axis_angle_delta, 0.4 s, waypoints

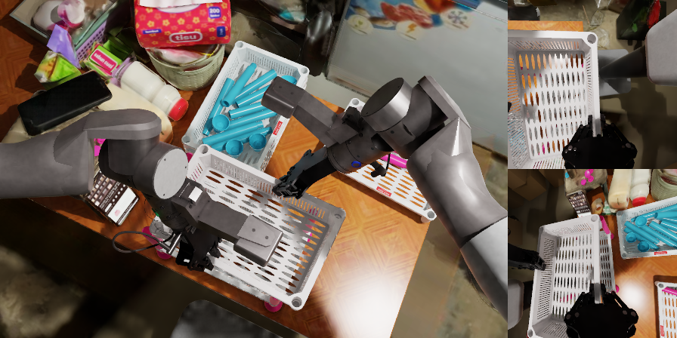R 411 80 258, -31 45 -83, 93 -6 -37, 13. L 254 131 262, -18 -31 -93, -98 5 17, 15. Camera 172 17 1018, 30 14 -94, 43 -90 0

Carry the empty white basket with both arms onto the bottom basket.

right position: 0.0 1.3 -0.6; rotation: 0.04 -0.04 1.00 1.5; gripper: 0.0
left position: -0.1 1.0 -0.5; rotation: 0.32 0.01 0.95 1.6; gripper: 0.0
